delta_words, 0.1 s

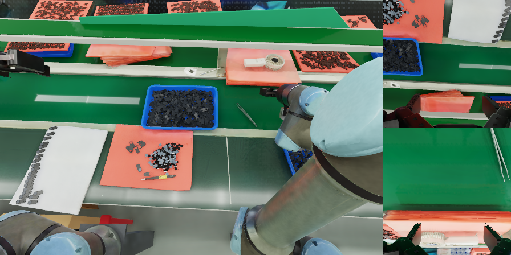R 345 652 512, 3 72 69, -100 0 4, 88. L -371 322 309, 0 87 50, -100 0 -1, 88. Camera 755, -1 89 46, 100 1 0

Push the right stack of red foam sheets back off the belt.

R down 36 away 24 tipaway 1
